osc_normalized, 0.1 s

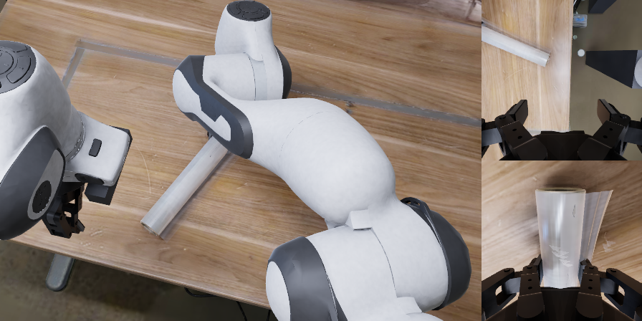R 595 132 29, -24 10 -97, -38 -92 0, 38. L 333 255 294, -1 0 -100, -100 -2 1, 85. Camera 115 -26 1042, 40 10 -91, 24 -97 0

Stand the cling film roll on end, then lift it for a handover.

[-0.001, -0.011, 0.020, 0.001, -0.005, -0.002, 1.00, 0.000, 0.000, 0.000, 0.000, 0.000, 0.000, -1.00]
